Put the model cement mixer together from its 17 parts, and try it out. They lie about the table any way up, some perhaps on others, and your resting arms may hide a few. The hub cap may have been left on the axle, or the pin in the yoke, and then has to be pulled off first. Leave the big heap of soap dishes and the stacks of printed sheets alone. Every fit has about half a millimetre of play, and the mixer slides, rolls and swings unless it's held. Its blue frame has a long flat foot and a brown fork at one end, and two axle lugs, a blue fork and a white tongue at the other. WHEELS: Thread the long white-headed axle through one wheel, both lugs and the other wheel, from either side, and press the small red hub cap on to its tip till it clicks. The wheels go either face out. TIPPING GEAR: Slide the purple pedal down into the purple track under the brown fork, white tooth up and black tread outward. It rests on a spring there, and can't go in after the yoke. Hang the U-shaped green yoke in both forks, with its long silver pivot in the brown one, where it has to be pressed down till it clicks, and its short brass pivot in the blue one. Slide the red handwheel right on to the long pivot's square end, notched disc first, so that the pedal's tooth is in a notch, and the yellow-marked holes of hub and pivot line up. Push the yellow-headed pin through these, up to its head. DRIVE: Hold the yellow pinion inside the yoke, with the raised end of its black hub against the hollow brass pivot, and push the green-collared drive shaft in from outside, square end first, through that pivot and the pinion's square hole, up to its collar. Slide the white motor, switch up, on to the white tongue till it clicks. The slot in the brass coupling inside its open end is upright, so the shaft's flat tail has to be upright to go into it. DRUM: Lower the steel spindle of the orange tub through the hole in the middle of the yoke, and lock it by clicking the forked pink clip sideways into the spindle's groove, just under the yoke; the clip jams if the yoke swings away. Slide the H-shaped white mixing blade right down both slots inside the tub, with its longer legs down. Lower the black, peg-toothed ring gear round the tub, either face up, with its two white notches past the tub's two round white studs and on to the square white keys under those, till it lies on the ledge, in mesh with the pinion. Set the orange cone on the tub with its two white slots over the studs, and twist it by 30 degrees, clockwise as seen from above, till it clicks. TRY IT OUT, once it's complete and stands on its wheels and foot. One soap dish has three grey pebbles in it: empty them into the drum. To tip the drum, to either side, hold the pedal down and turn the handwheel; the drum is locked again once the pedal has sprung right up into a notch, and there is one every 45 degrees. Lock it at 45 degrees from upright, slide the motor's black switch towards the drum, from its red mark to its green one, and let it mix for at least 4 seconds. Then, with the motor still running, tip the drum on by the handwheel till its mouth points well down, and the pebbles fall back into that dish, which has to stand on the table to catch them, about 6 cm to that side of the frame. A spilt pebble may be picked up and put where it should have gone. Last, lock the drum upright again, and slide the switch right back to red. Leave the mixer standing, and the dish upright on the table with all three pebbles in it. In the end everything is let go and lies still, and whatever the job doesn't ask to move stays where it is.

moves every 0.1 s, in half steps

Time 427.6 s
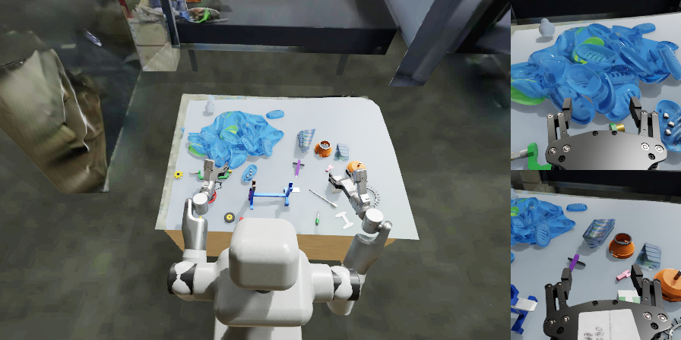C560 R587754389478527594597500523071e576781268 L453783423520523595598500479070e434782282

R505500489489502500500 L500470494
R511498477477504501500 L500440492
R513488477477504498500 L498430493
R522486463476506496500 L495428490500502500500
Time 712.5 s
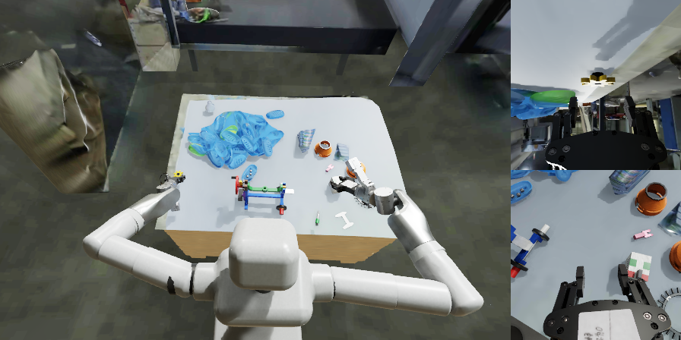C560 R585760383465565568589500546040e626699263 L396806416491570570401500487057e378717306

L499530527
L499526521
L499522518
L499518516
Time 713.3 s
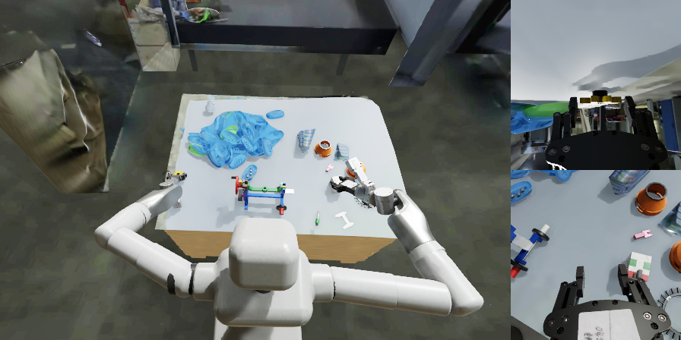C560 R585760383465565568589500546040e626699263 L396813422491571570401500487057e382720314

L499508507
L502508507
L500506506
hold
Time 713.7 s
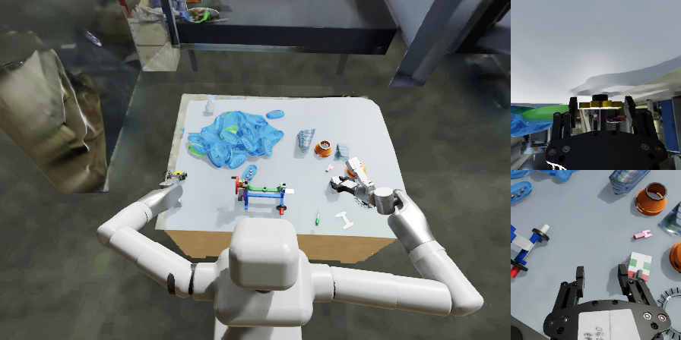C560 R585760383465565568589500546040e626699263 L395814423490571570401500487057e383721315

L501500501500500497495
L503500500500500497495
L501500499500500500495
hold
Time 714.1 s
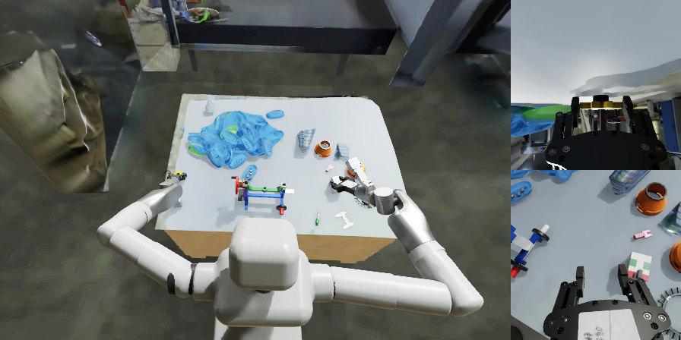C560 R585760383465565568589500546040e626699263 L396815423491571570401500487052e383721315

hold
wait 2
L499498501500500500495
L497498500500500500495
L497500500500500500495
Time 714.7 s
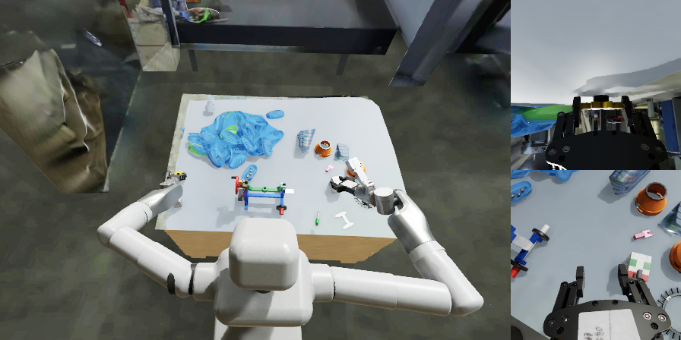C560 R585760383465565568589500546040e626699263 L396815423491571570401500487049e383721315

L499500501500500500495
L500498500500500500495
L501500501500500500495
L501500501500500500508
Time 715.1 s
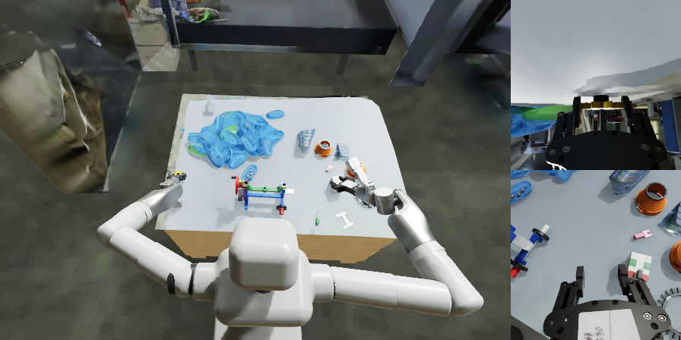C560 R585760383465565568589500546040e626699263 L396815423491571570401500487049e383721315

hold
hold
hold
L500482500
L500464500
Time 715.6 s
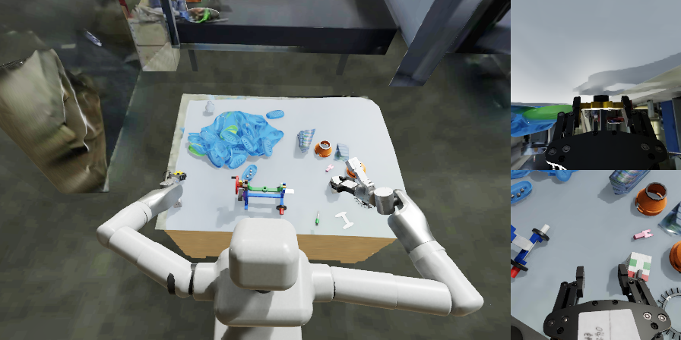C560 R585760383465565568589500546040e626699263 L396813423491571570401500487049e383721314

L499450501
L499448504
L499468504
L499486504
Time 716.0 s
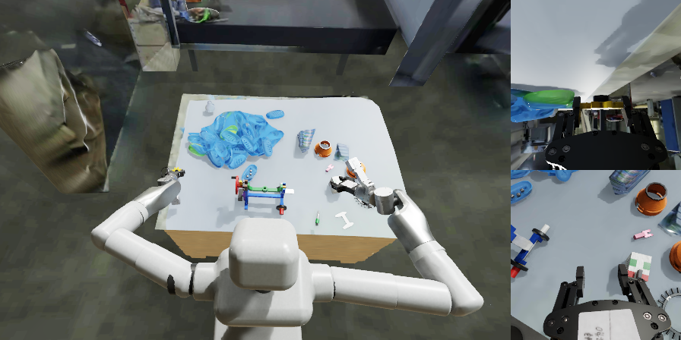C560 R585760383465565568589500546040e626699262 L396806423491571570401500487049e381718312

hold
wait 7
R507524490505504494500 L527488503501500490500
R516546480510510490500 L553476506502500483500
R517568461507512487492 L567466508504500481500
